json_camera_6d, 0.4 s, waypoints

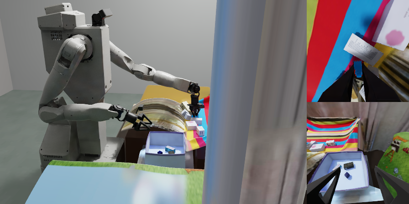R -25 143 1660, 92 40 2, -13 34 -93, 89. L 319 104 2108, 5 97 23, -92 14 -37, 21. Camera 866, 0 -94 -34
{"right": {"position": [-0.025, 0.143, 1.660], "rotation": [0.382, -0.852, -0.359, -0.125, 0.337, -0.933], "gripper": 0.089}, "left": {"position": [0.319, 0.104, 2.108], "rotation": [0.387, 0.189, -0.903, -0.921, 0.137, -0.366], "gripper": 0.021}}

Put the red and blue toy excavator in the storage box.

{"right": {"position": [-0.025, 0.143, 1.660], "rotation": [0.382, -0.852, -0.359, -0.125, 0.337, -0.933], "gripper": 0.089}, "left": {"position": [0.327, 0.055, 2.071], "rotation": [0.380, 0.186, -0.906, -0.923, 0.141, -0.358], "gripper": 0.015}}
